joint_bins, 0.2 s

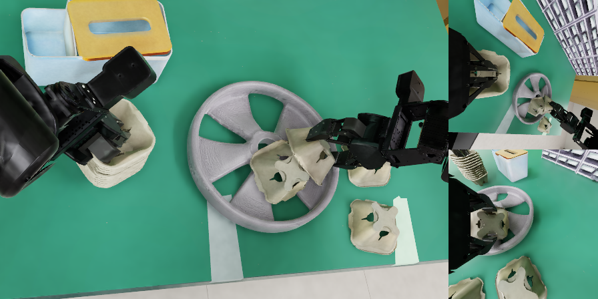R joints -43 -46 41 -52 -126 62 -36, 527 -327 72, 27 39 -88, -43 -77 -47, 62. L joints -51 38 -64 -96 50 52 -15, 520 52 118, 32 -56 -76, -86 -51 1, 14. Camera 149 203 887, 39 -35 -85, -13 -93 33

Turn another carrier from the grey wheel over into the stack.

121 125 126 131 119 136 118 115 122 131 135 119 139 142 131 34
